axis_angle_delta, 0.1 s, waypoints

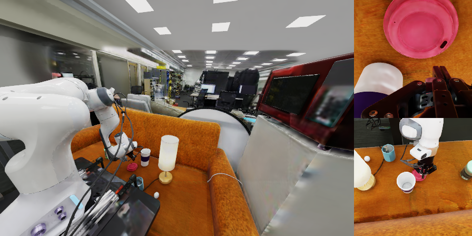R 502 198 58, 30 -7 -95, 11 99 -4, 4. Camera -65 -427 817, 87 33 -35, 39 -92 10

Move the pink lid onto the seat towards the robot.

position: -0.5 -1.3 -1.0; rotation: 0.17 0.88 -0.45 6.2; gripper: 5.5
